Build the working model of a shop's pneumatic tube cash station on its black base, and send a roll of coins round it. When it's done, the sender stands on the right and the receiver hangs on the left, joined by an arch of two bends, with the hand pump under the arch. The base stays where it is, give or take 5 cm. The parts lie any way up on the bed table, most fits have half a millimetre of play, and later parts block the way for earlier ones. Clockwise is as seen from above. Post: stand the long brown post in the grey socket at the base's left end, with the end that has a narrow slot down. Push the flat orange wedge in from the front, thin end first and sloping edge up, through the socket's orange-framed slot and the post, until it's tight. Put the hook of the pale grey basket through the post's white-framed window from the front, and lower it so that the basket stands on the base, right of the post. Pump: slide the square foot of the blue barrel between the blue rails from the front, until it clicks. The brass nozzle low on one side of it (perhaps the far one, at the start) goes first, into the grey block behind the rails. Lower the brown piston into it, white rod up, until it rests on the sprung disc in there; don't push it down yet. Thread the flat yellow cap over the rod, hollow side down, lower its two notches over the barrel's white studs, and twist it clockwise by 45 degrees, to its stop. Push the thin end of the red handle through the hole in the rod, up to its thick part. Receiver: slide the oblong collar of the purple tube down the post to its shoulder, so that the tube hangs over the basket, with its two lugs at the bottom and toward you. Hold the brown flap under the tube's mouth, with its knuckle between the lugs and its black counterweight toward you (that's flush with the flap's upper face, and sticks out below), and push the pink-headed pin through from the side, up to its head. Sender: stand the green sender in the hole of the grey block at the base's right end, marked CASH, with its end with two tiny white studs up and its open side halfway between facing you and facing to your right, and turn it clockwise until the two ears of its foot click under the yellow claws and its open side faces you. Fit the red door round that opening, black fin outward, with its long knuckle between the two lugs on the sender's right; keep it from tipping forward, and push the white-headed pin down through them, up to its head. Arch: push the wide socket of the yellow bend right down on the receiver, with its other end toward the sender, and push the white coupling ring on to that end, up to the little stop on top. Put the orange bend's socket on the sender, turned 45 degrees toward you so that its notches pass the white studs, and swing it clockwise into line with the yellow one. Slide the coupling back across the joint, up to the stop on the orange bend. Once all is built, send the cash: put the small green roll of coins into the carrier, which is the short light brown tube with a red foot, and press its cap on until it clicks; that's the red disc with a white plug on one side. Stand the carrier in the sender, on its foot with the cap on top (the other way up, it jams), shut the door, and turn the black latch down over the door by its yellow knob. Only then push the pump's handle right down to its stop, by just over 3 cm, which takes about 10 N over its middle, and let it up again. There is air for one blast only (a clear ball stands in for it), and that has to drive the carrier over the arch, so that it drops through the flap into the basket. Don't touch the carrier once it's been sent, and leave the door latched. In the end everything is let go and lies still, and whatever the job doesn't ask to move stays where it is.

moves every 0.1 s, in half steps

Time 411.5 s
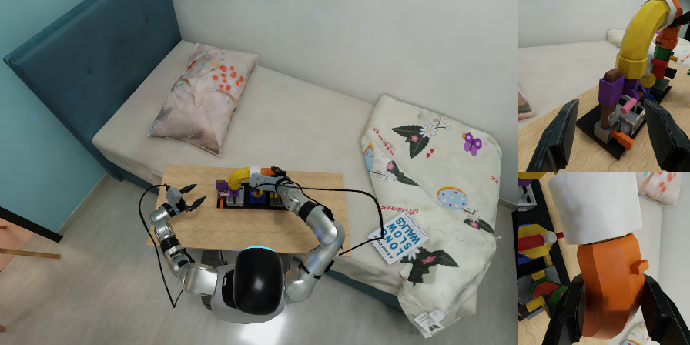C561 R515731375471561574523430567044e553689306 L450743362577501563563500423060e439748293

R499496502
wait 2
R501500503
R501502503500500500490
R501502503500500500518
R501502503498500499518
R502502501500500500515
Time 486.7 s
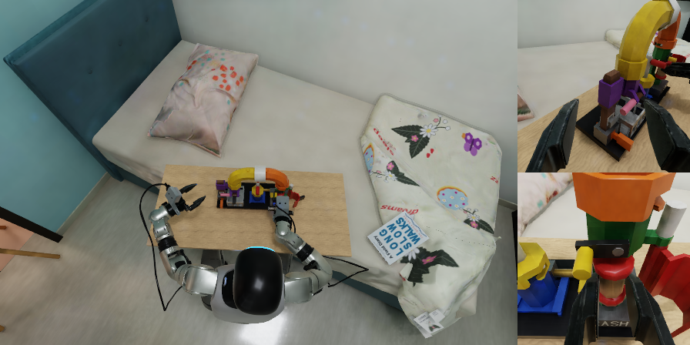C561 R527763368501524597600498499023e559755293 L450742362578500563563500422060e436746292

R504502527
R504502527
R504506518
R504508509
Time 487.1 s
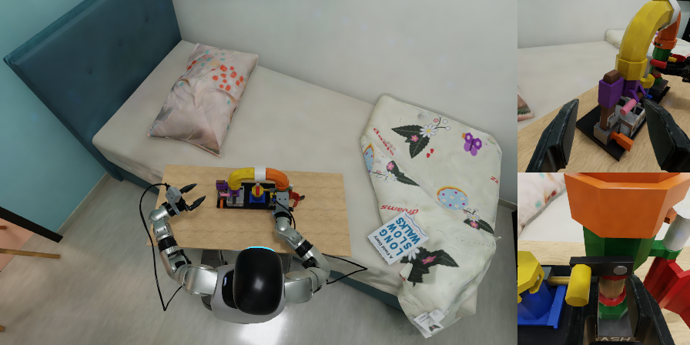C561 R527764372501525597600498499023e558755295 L450742362578500563563500422060e436746292

R503508504
R501506503
R501506503
hold
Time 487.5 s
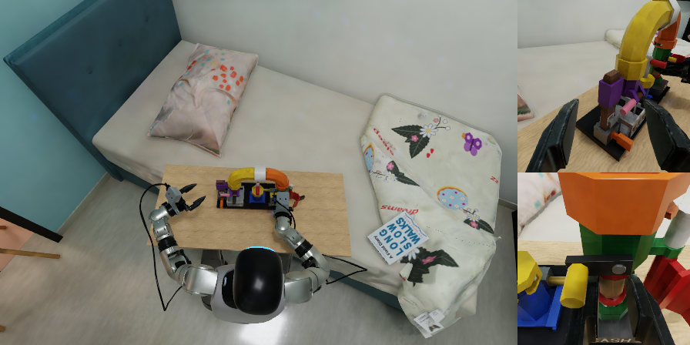C561 R528765372501525597600499499023e558755295 L450742362578500563563500422060e436746292

hold
hold
hold
hold
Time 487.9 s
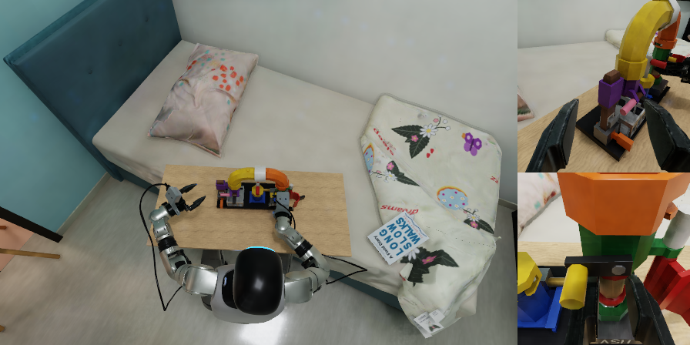C561 R528765373502524597600499499023e558755295 L450742362578500563563500422060e436746292

hold
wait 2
R501504503
R501504503500500500518
R504504502500500500518
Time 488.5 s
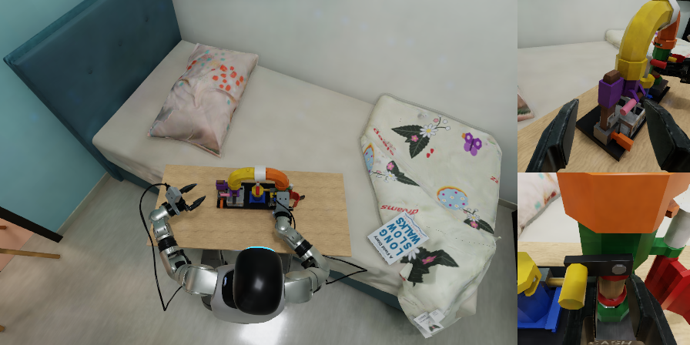C561 R528765373501524597600499499031e558755295 L450742362578500563563500422060e436746292

R502502501500500500514
R500494500
R502494501
R502494501
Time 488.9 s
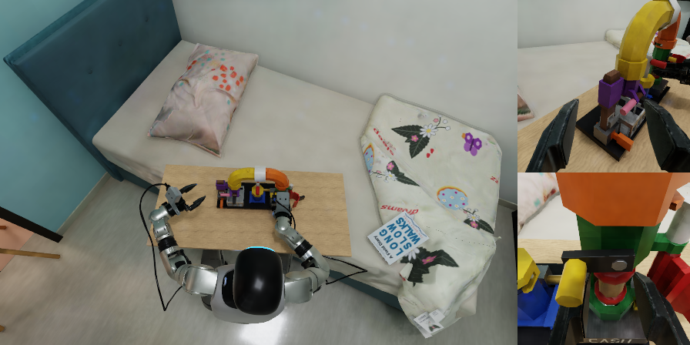C561 R528766373501525597600499499039e558755294 L450742362578500563563500422060e436746292

R502494501
R501488476
R501482449
R497474429
R494470423
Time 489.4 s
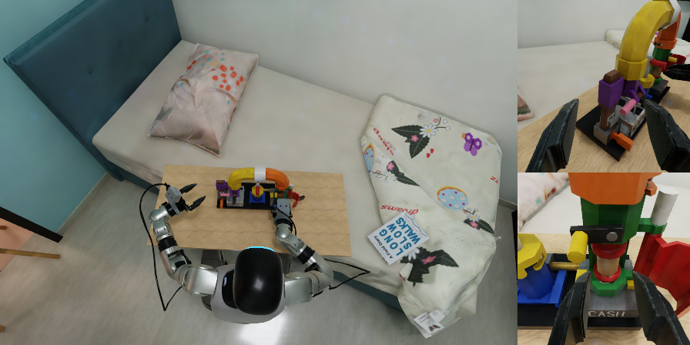C561 R528764364502524597600498499039e562755290 L450742362578500563563500422060e436746292

R500452428502492496500
R508436435504486493500
R518434478498466477466
R522442513493448465466
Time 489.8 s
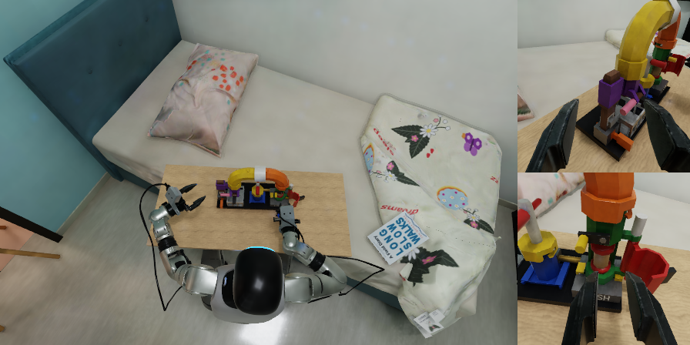C561 R531754356491524597598487512015e570746286 L450742362578500563563500422060e436746292

R542470546480448459480
R556498555469454460500
R565512548461470471500
R574516535458484481505
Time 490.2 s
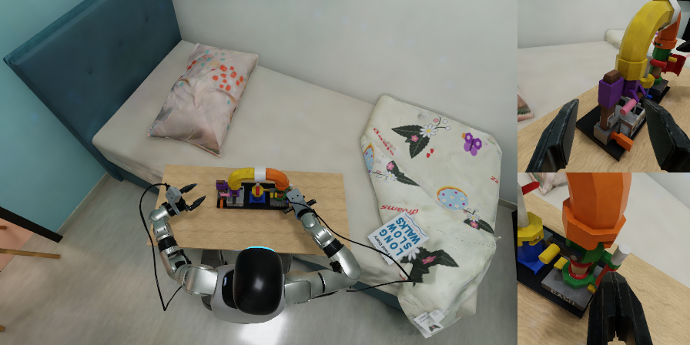C561 R539751365472543586586472542001e576731289 L450742362578500563563500422060e436746292

R563518518464496491505
R553512511473502496500
R540506504478504500500
R538498504480504504500
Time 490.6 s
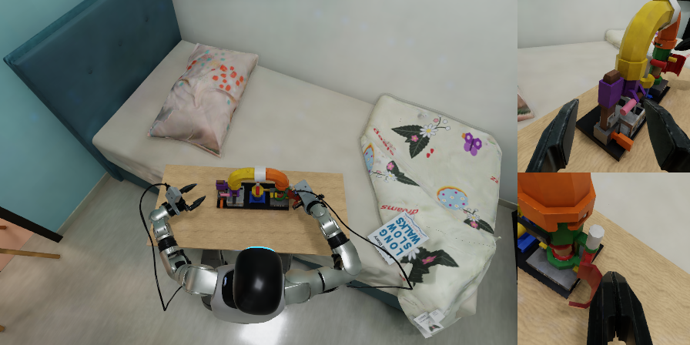C561 R546753367471557577584477549001e575728292 L450742362578500563563500422060e436746292

R537496503479506507500
R535494502479508512500
R530498504477512515500
R521502502477512520500
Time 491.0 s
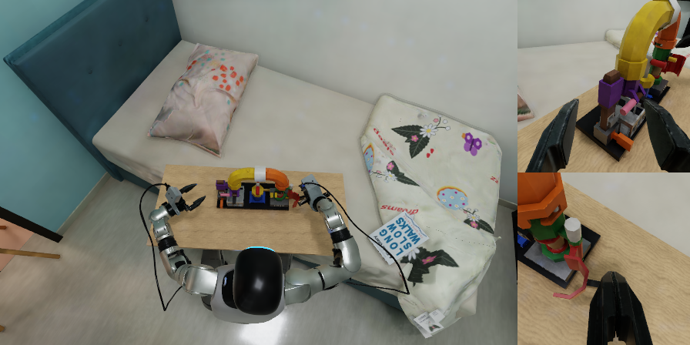C561 R550753368470565570587489548001e575726295 L450742362578500563563500422060e436746292

R512510504481512520500
R505516503486514515500
R497516505492512512500
R496514507496510509500
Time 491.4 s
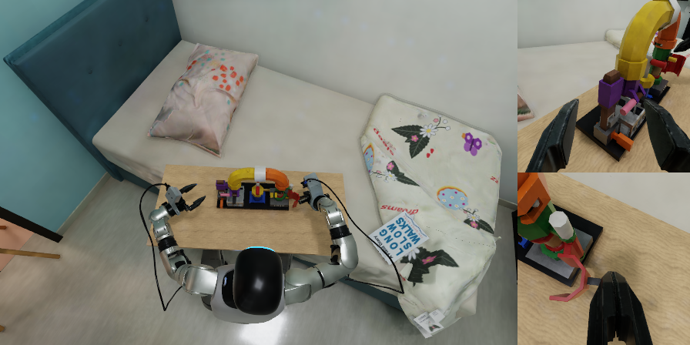C561 R551757368470569566590499543001e573727297 L450742362578500563563500422060e436746292

R496510509498508508500
R496510509501506507500
R498502508502504505500
R501494507503504504500
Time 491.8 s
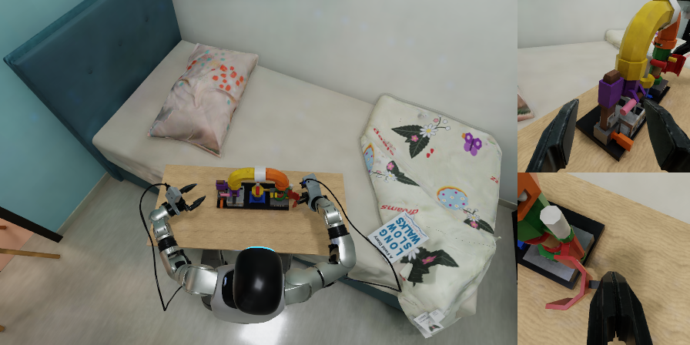C561 R550760368470570565591501541001e573729298 L450742362578500563563500422060e436746292

R502490505
R500488504
R501488503
R499488502
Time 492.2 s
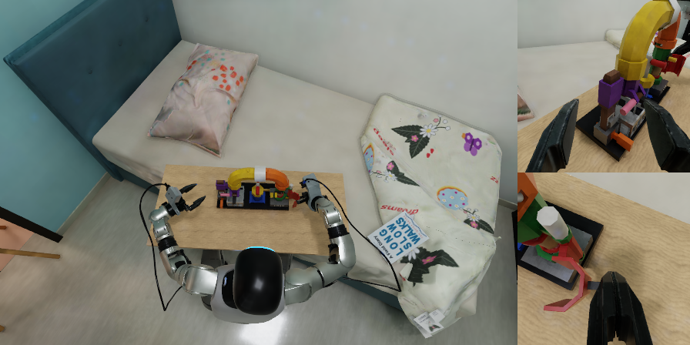C561 R550761369471570565592501540001e572729298 L450742362578500563563500422060e436746292

R500488504
R500488504
R501488503
R501488503
R500488504
R501488503
R501488503
R493502519
R486518533504502504500
R492526534
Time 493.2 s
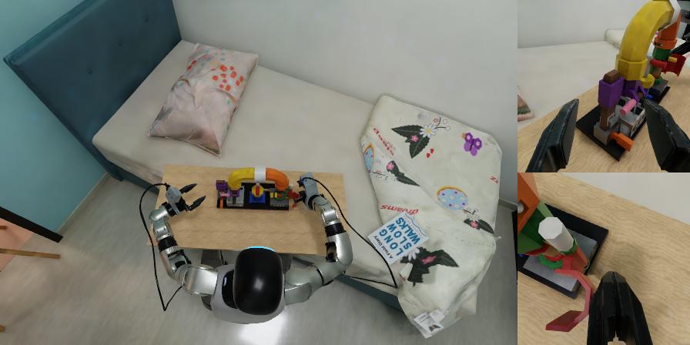C561 R547763372469569565591503541001e571731300 L450742362578500563563500422060e436746292

R500528527
R503514495504500502500
R502506465504496502500
R487488451507492504500
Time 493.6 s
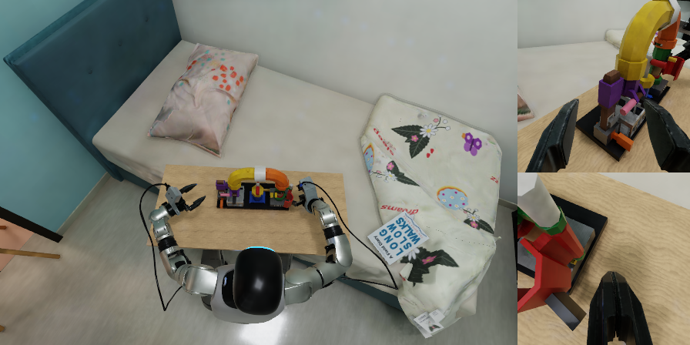C561 R548769368469570564591502541001e571733298 L450742362578500563563500422060e436746292

R466476456510490507500
R455476464510492507500
R453478470508494506500
R446480482509494504500
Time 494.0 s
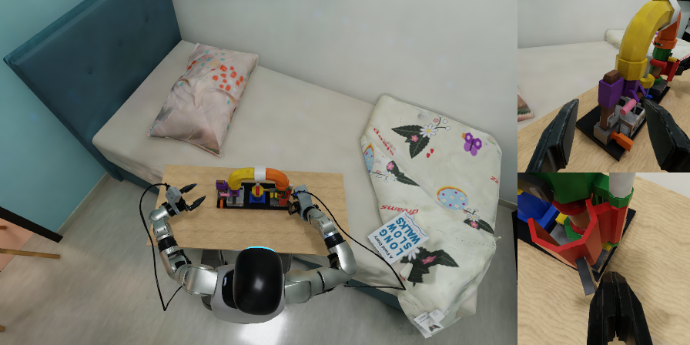C561 R540768361464567565589503546001e574734293 L450742362578500563563500422060e436746292

R445482490507494504500
R453486501505496503500
R462490505503496504500
R471492513
